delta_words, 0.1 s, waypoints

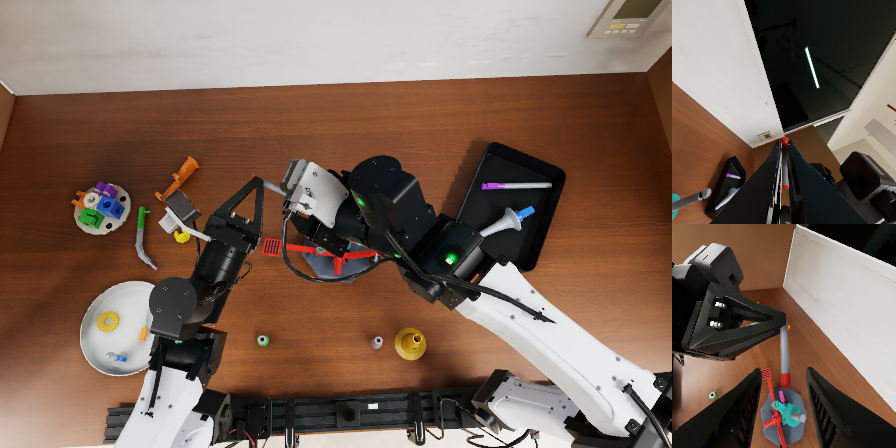R -52 564 258, -75 47 47, 43 -20 88, 46. L -112 552 273, 39 -23 89, 14 -94 -30, 7. Camera 903, 0 93 37, 100 0 0

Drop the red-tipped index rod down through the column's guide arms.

R left 4 up 2 away 4 tipaway 1 L left 1 tipaway 0 close 7
